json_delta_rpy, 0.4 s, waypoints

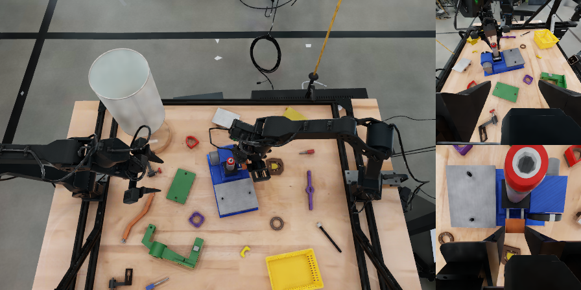R 85 -73 82, -7 22 -97, 97 24 -1, 32. L -3 199 213, -1 -76 -65, -100 2 -2, 80. Camera -271 15 1049, 40 1 -92, 1 -100 -1

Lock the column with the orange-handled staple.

{"right": {"position": {"x": -2.6, "y": 9.2, "z": -0.1}, "rotation": {"roll": 0.4, "pitch": -0.2, "yaw": -0.1}, "grip": 0.00}, "left": {"position": {"x": 0.0, "y": -0.1, "z": 0.1}, "rotation": {"roll": -0.1, "pitch": 0.0, "yaw": 0.0}}}
